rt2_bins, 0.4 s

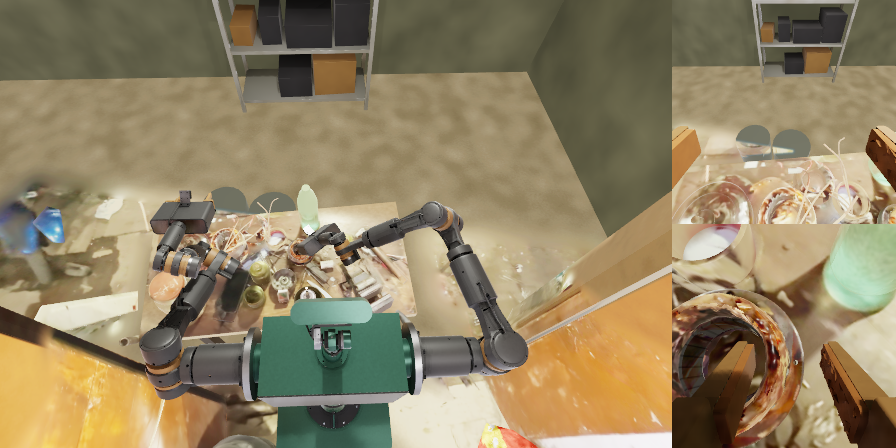R 485 76 83, 43 37 -82, 64 -77 -1, 29. L 458 389 415, 92 -1 -39, -1 -100 0, 72. Camera -169 2 1277, 52 -2 -86, -3 -100 1

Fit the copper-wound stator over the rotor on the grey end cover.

0 129 128 117 128 128 128 149 128 128 128 128 128 128 0
